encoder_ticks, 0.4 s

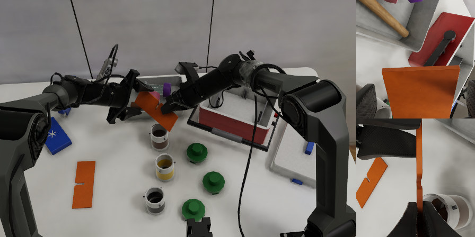R joints 22 120 -82 61 50 -48, 385 3 143, 5 76 -65, 52 -58 -63, 4. L joints -12 115 -71 -73 40 11, 430 67 136, 31 -72 -62, 37 -51 78, 70. Camera -211 34 919, 58 -6 -81, -10 -99 0
2295,3408,1114,2743,2619,1503,4,1911,3360,1238,1214,2503,2170,70

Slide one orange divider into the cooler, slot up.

2296,3408,1114,2743,2619,1503,0,1926,3338,1250,1230,2518,2162,73
